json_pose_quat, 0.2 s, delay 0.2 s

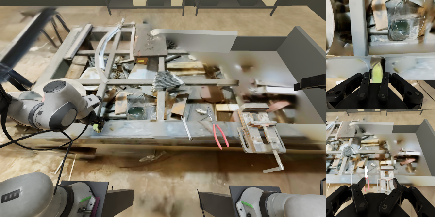R 349 -455 390, 48 -2 -88, 0 -100 2, 88. L 357 391 26, 1 0 -100, 2 -100 0, 35. Camera 66 2 715, 51 2 -86, 2 -100 -1
{"right": {"position": [0.349, -0.455, 0.390], "rotation": [0.010, 0.968, 0.001, 0.249], "gripper": 0.088}, "left": {"position": [0.357, 0.391, 0.026], "rotation": [0.001, -1.000, -0.009, -0.005], "gripper": 0.035}}

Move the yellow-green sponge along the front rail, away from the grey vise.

{"left": {"position": [0.362, 0.386, 0.022], "rotation": [-0.002, -1.000, -0.007, -0.001], "gripper": 0.000}}
